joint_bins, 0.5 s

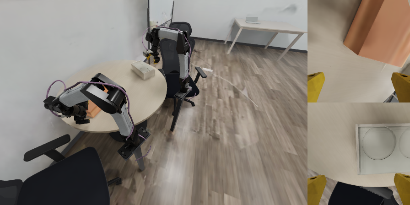R joints -2 106 104 -80 -13 -80, 374 -288 186, 14 21 -97, 97 -20 10, 94. L joints 28 94 66 -48 32 -25, 334 389 109, 43 -38 -82, 62 -53 58, 94. Camera -254 450 660, 42 -53 -74, -77 -64 2

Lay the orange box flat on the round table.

128 128 128 128 128 128 254 128 127 127 129 128 128 255
